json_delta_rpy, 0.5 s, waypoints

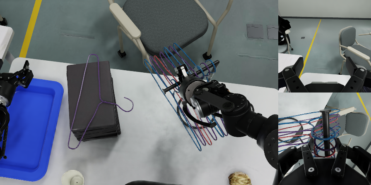R 479 -53 321, 52 19 -83, 67 51 54, 54. L 484 518 272, 95 9 -29, 9 -100 0, 87. Camera 78 22 1250, 34 6 -94, 16 -99 0

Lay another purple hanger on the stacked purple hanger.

{"right": {"position": {"x": -6.8, "y": -5.0, "z": 24.5}, "rotation": {"roll": 0.0, "pitch": 0.1, "yaw": 0.0}, "grip": 0.44}, "left": {"position": {"x": 0.1, "y": 0.0, "z": -0.2}, "rotation": {"roll": 0.0, "pitch": 0.0, "yaw": 0.1}}}
